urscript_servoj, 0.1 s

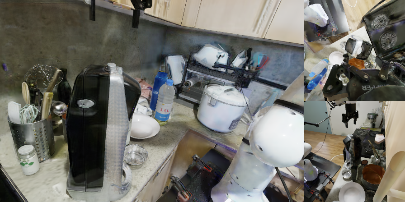R joints 6 -15 30 -94 7 81 51, 341 320 510, 0 -1 -100, 26 97 -1, 88. Camera 31 524 512, 58 -70 -42, -71 -69 17
servoj([0.1133, -0.2584, 0.5257, -1.6373, 0.1239, 1.4115, 0.8921])
rq_move(0)

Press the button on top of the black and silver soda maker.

halt
